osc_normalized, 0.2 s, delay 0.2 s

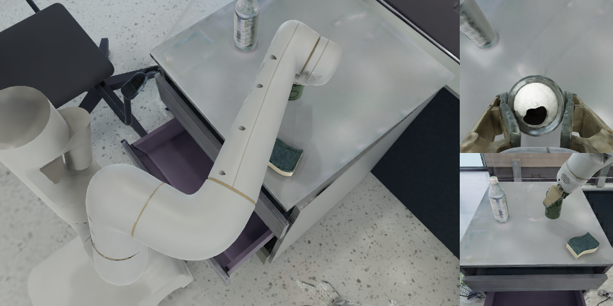R 562 -106 132, 38 31 -87, 64 -77 0, 69. Camera 72 -465 947, 26 33 -91, 78 -63 0

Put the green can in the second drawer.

[-0.189, -0.069, 0.036, -0.043, 0.016, 0.026, 0.67]
